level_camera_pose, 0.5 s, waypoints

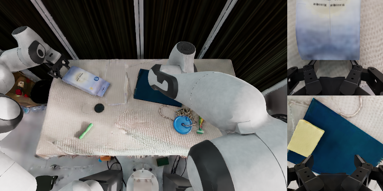R 135 777 393, -6 100 6, -94 -4 -35, 85. L -483 842 496, 18 98 -9, -42 0 -91, 60. Camera 879, 1 93 38, 100 -1 0
R534694348494600506406496465085 L379711374518598491458500409060

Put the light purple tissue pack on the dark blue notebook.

R521692352488599507428496431085 L399711375514598490444500417060
